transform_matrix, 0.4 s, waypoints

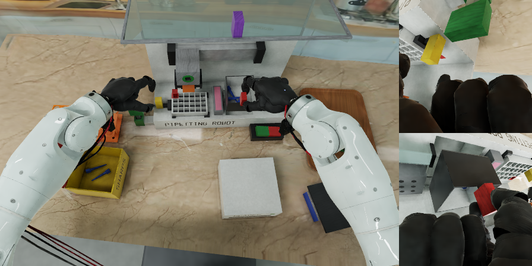R 557 -83 158, 0 74 -67, -100 -6 -7, 21, tips -25 -117 187, -9 -151 197, -24 -119 108, -11 -113 98, 0 -120 88. L 552 185 119, 8 -64 -77, 99 12 0, 41, tips -51 126 202, -39 172 197, -32 128 106, -16 126 95, -5 130 83. Camera 164 13 777, 41 3 -91, 9 -100 1
right matrix: 0.092 -0.996 0.001 0.557 -0.666 -0.061 0.743 -0.083 -0.740 -0.069 -0.669 0.158; gripper: 0.021; thumb: -0.025 -0.117 0.187; index: -0.009 -0.151 0.197; middle: -0.024 -0.119 0.108; ring: -0.011 -0.113 0.098; little: 0.000 -0.120 0.088
left matrix: -0.097 0.992 0.079 0.552 0.762 0.125 -0.636 0.185 -0.640 -0.002 -0.768 0.119; gripper: 0.041; thumb: -0.051 0.126 0.202; index: -0.039 0.172 0.197; middle: -0.032 0.128 0.106; ring: -0.016 0.126 0.095; little: -0.005 0.130 0.083

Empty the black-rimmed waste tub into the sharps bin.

right matrix: 0.081 -0.996 0.035 0.526 -0.492 -0.009 0.871 -0.097 -0.867 -0.088 -0.491 0.180; gripper: 0.000; thumb: -0.026 -0.117 0.187
left matrix: -0.080 0.993 0.088 0.555 0.760 0.118 -0.639 0.217 -0.645 0.016 -0.764 0.177; gripper: 0.044; index: -0.039 0.171 0.197
